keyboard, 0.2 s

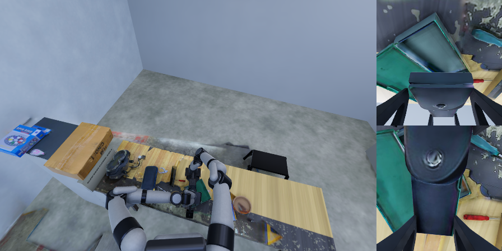R 15 1084 492, -2 97 -26, -100 0 7, 40. L 8 1083 389, 5 91 41, -99 -1 14, 69. Camera 1184, -1 73 68, 100 2 0

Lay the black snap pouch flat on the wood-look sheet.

R> d1 x6 L> x13
